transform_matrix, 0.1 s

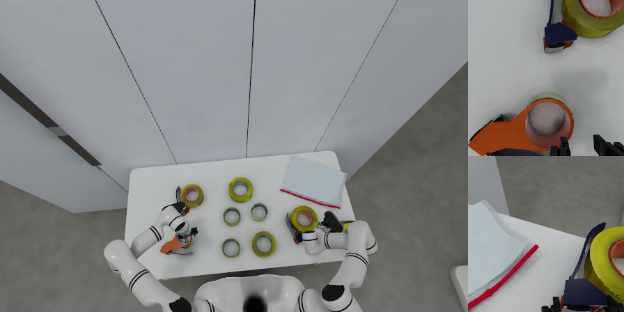R 293 -442 46, 27 -58 -77, -91 -42 0, 52. L 300 259 112, 0 0 -100, 26 -96 0, 30. Camera 59 47 1397, 45 -2 -90, -8 -100 -2
right matrix: 0.324 -0.907 0.267 0.293 -0.695 -0.420 -0.584 -0.442 0.642 0.003 -0.767 0.046; gripper: 0.052
left matrix: 0.965 0.262 0.002 0.300 0.262 -0.965 -0.001 0.259 0.002 0.001 -1.000 0.112; gripper: 0.030

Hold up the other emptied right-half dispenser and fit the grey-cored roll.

right matrix: 0.325 -0.907 0.268 0.292 -0.695 -0.421 -0.583 -0.442 0.642 0.004 -0.767 0.045; gripper: 0.062
left matrix: 0.965 0.262 0.002 0.300 0.262 -0.965 -0.001 0.258 0.002 0.002 -1.000 0.112
